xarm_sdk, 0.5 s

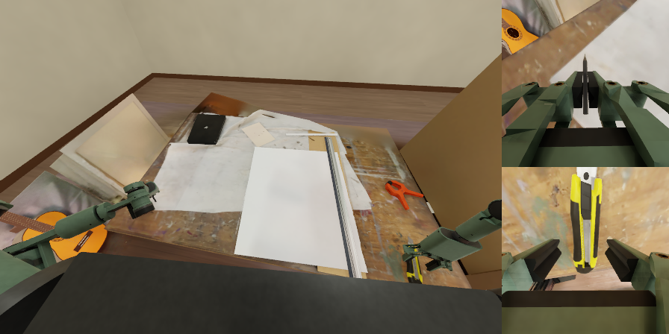R 301 -581 37, -16 6 -99, -33 -94 0, 62. L 507 563 57, 39 42 -82, 73 -68 -1, 6. Base. Head 5 50. Camera 104 4 778, 65 8 -76, 9 -100 -3
right.set_servo_cartesian([300.7, -581.3, 37.4, -179.8, 9.9, -19.4])
right.set_gripper_position(695)
left.set_servo_cartesian([506.6, 563.3, 56.8, -179.5, -35.0, 46.9])
left.set_gripper_position(69)
base.move(0.0, 0.0, 0.0)
head.move(5.0, 50.0)

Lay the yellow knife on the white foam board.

right.set_servo_cartesian([300.1, -584.1, 27.9, -180.4, 10.2, -19.9])
right.set_gripper_position(724)
left.set_servo_cartesian([506.6, 563.2, 56.7, -179.4, -35.0, 46.8])
left.set_gripper_position(16)
head.move(4.9, 49.9)
